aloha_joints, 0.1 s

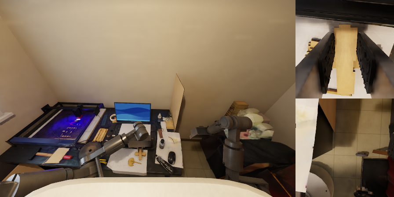R joints 126 -82 -86 -109 8 125 -1, 468 -366 181, 35 0 -94, -1 -100 0, 94. L joints -115 -107 148 -74 -13 101 -64, 448 64 29, 0 0 -100, 4 -100 0, 21. Torso joints 304. Base. Camera 57 0 828, 81 0 -58, 0 -100 0
[-2.009, -1.870, 2.581, -1.294, -0.222, 1.766, -1.108, 0.22, 2.206, -1.425, -1.495, -1.898, 0.144, 2.183, -0.023, 1.00, 0.304, 0.000, 0.000, 0.000]

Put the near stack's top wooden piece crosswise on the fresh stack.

[-2.009, -1.869, 2.581, -1.290, -0.222, 1.761, -1.108, 0.18, 2.206, -1.425, -1.495, -1.898, 0.144, 2.183, -0.023, 1.00, 0.304, 0.000, 0.000, -0.001]
